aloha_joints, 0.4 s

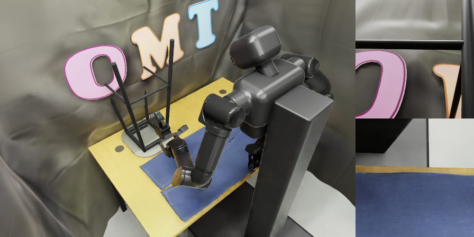R joints 14 -46 75 -130 20 57 19, 25 -47 27, 0 40 -92, 100 -2 0, 10. L joints 8 32 -28 -93 -57 25 65, 447 273 336, 71 0 71, 71 0 -71, 70. Camera -491 762 1208, 62 -42 -66, -61 -79 -7
[0.141, 0.558, -0.481, -1.624, -0.987, 0.438, 1.136, 0.65, 0.250, -0.795, 1.310, -2.276, 0.353, 0.993, 0.326, 0.09]

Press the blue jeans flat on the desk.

[0.141, 0.558, -0.481, -1.624, -0.987, 0.437, 1.136, 0.65, 0.245, -0.796, 1.316, -2.288, 0.359, 1.005, 0.336, 0.25]
